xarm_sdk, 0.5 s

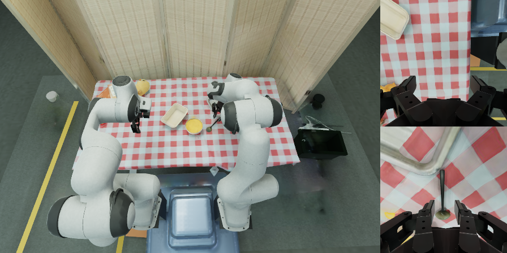R 518 -179 65, -26 22 -94, -65 -76 0, 32. L 325 257 311, -2 1 -100, -100 0 2, 85. Camera -196 -18 1246, 48 1 -88, 1 -100 -1
right.set_servo_cartesian([518.2, -179.4, 64.6, 179.7, 19.8, -40.6])
right.set_gripper_position(319)
left.set_servo_cartesian([325.3, 257.1, 311.2, 178.7, 0.5, -90.1])
left.set_gripper_position(849)

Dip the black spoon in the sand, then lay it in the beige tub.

right.set_servo_cartesian([518.1, -177.3, 52.1, 179.8, 20.1, -40.5])
right.set_gripper_position(322)
